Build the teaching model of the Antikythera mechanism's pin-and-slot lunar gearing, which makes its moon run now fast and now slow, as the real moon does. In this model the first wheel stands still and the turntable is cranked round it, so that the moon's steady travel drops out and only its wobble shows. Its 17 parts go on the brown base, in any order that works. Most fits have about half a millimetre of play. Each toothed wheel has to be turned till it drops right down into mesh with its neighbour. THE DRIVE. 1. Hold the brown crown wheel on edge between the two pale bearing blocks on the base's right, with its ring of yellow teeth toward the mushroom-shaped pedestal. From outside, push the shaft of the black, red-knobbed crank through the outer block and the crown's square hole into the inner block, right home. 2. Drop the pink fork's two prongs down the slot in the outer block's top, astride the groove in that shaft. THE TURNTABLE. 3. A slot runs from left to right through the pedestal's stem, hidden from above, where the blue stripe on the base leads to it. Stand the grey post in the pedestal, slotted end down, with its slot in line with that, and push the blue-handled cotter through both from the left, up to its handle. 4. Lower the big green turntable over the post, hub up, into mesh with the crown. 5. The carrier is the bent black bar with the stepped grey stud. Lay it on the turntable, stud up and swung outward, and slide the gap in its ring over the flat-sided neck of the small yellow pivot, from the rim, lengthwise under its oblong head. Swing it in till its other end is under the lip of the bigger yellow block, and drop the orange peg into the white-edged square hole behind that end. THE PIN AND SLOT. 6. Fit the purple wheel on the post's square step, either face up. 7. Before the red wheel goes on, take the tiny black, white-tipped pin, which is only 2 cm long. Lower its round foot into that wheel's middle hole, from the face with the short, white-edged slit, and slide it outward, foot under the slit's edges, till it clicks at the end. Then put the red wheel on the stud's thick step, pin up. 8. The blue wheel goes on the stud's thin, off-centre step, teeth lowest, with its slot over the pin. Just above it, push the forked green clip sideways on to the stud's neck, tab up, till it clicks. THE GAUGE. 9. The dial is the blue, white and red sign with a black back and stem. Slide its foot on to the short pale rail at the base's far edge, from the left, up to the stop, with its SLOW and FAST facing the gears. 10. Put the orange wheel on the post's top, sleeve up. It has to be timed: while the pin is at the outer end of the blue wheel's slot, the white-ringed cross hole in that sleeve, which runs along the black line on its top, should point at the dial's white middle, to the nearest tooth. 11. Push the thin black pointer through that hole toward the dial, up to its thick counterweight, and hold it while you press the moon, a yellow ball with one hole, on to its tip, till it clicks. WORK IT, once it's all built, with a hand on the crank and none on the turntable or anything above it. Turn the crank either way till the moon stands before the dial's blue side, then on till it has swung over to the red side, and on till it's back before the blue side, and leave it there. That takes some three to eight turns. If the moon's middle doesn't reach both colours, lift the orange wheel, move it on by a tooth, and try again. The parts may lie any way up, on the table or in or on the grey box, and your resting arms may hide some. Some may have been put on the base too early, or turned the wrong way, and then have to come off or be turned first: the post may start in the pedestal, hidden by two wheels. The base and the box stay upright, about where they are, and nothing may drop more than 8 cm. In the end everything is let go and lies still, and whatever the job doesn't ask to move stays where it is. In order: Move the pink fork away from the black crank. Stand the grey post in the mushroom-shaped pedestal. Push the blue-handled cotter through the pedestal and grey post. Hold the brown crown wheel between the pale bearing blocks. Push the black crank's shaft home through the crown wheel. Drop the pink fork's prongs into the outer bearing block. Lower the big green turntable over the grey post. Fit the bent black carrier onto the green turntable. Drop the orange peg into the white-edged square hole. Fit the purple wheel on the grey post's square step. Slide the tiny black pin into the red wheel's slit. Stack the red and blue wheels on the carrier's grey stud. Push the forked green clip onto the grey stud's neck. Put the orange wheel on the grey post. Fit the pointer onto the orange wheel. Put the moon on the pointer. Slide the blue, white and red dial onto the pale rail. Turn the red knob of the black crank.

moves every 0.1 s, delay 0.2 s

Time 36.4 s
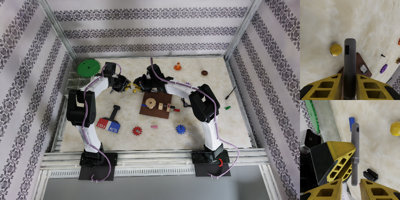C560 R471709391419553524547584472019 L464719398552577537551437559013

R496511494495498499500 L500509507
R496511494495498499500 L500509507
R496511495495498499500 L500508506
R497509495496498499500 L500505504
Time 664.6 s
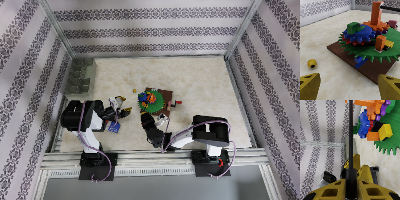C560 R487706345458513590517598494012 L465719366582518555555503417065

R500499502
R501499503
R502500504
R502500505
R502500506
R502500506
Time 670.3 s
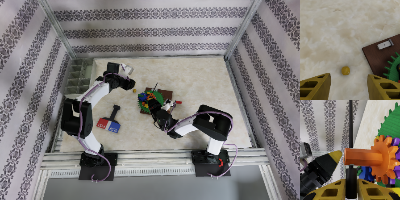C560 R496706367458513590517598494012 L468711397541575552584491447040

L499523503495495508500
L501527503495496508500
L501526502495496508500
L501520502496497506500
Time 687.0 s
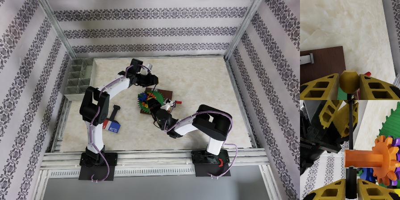C560 R496706367457512590517598494012 L508706395576560525565428474021

R507500505500503499490 L501505491496502501490
R507501505500503499490 L500505492496502501490
R507500505500503499490 L500505492496502501490
R507500504500503500490 L501505492496502501490
R506500504500503500490 L500505492496502500490
R506501504500503499490 L500504492496501500490
R506500504500503500490 L501504493496501500490
R506501504500503500490 L501504493497501500490
R506501504500503499490 L501503493497501500490
R506501504500503499490 L501503493497501500490
R506500504 L501503494497501500490
R506500504500503500490 L501503494497501500490
R506501504500503500490 L501503493497501500490
R506501504500503500490 L501504493497501500490
R506500504 L501504494497501500490
R506500504 L501503494497501500490
R504501502500502499490 L501502496
R502501501500501500490 L500501498499500500490
R501501500 L501500500
R500502499500500500490 L501499502500500500490
L501499502500500500514
L501499502500500500511
L501499503501500500508
R498502497 L499495512505498499500
R498502497 L497494517507496499500
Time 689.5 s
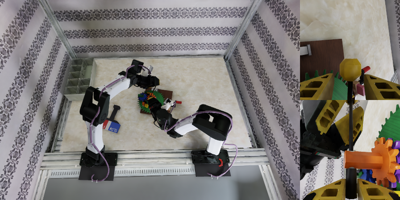C560 R497706368458512590516598494012 L509708391577562519564427476032

R498501497 L497494517507496499500
R498502497 L499494515506497499500
R498502497 L498495514506497499500
R498502497 L498496512505497500500
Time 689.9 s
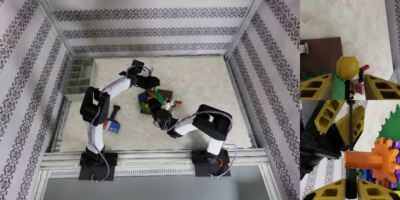C560 R497706368458512590516598494012 L509707392577561520564427475032

R498501497 L498498509503498500500
R498501497 L495498506
R498501498 L493496503
R499501498 L489493499
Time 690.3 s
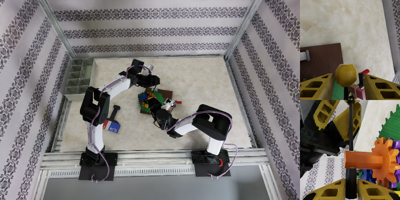C560 R496706368458512590516599494012 L509706394577560523564428474032

R499501499 L488490496
R499501499 L489489494
R499501499 L490490490
L490495488498502501500
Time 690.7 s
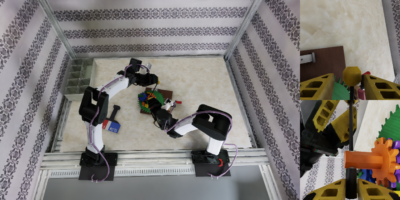C560 R497706368458512590516599494012 L506704396576559527564428474032

L490499486496503502500
L489502485495503502500
L489504483495503502500
L490503483495503502500
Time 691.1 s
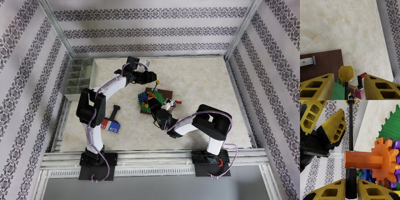C560 R497706368458512590516599494012 L504700397576558529564429472032

L492504482495504502500
L494506483494504502500
L496509483493504502500
L497510484493504501500
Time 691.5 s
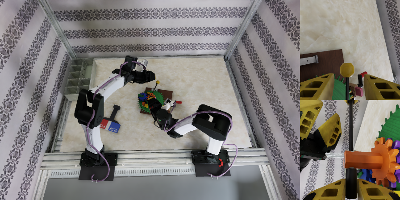C560 R497706368458512590516599494012 L502698396576558530565429472032

L497509485494504501500
L497508485494504501500
L497508486495503501500
L498506489496502501500
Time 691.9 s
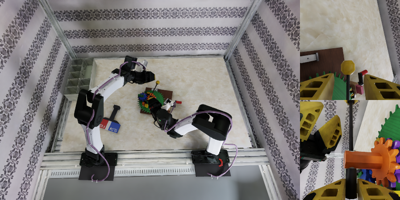C560 R497706368458512590516599494012 L502699394576559527565429473032

L499503494
hold
hold
hold
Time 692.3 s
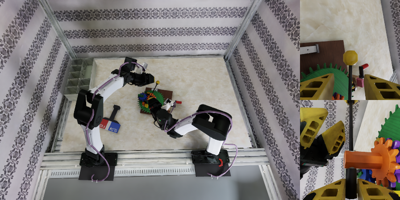C560 R497706368458512590516599494012 L501701392576560524565428474032

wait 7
R499500500500499499515 L486501498502499506509
R499500500500499499515 L471503495504497512509
R500500501500499499512 L466505494505497514506
L458509491505496517500
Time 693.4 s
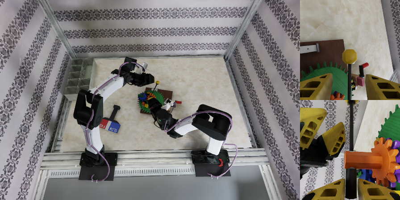C560 R497706367458512590517598494025 L498699391574562526567431472041

L456513489504496518500
L451516485503496520500
L463514489501497516500
L463515488501497516500
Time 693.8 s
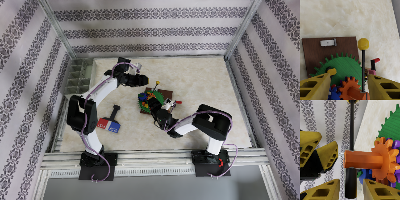C560 R496706368458512590517598494025 L487699388565569531576441471041

L461518486501498518500
L454521481501497520500
L463517487501498516500
R502498496500501501500 L465519486501499516500
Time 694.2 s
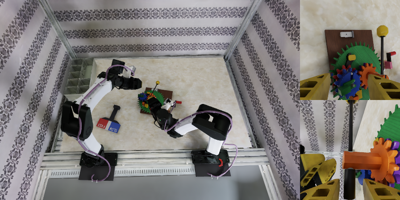C560 R497707368458513590518598494025 L477700383555576535583453471041

R504497492500502502500 L464524484500499517500
R506497489500502502500 L458529479499499519500
R505494491501503503500 L466523485499498515500
R506492488501503503500 L467523485499499515500
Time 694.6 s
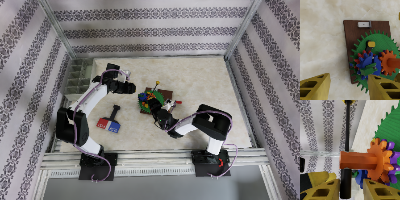C560 R498708367458514589519598494025 L467704378545581536589464470041

R507491485501503503500 L467527484499500516500
R509490482501503503500 L462532479498500517500
R507491487501503504500 L470525485499499514500
R505491489501503504500 L471524485499500514500
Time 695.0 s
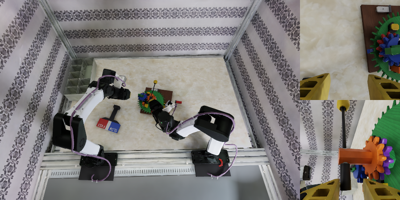C560 R499707363457514589520598494025 L458710372535586536592475470041

R505492490500503504500 L470526483499500514500
R505490488501502504500 L465531479498500516500
R504490490501502505500 L472524486499500513500
R504492494501503504500 L476520489499500512500
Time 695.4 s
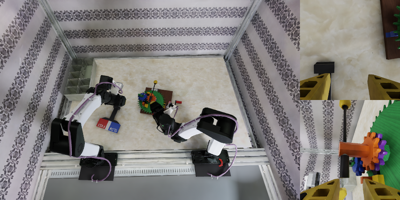C560 R500707360457514589520598494025 L450717364525591534594485470041

R503492496500503504500 L478518490500500511500
R502492497501503504500 L478519489499500511500
R502492497501503504500 L480517491500500510500
R502492497501503504500 L483514494500500509500
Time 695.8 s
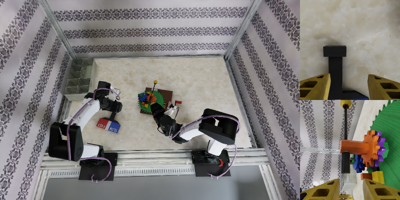C560 R501707359457514589520598494025 L445722359519593532595491469041

R502493498500502504500 L485513495500499507500
R502494500500502504500 L487511497500499506500
R501496500 L488510498500499506500
L489509498500499506500
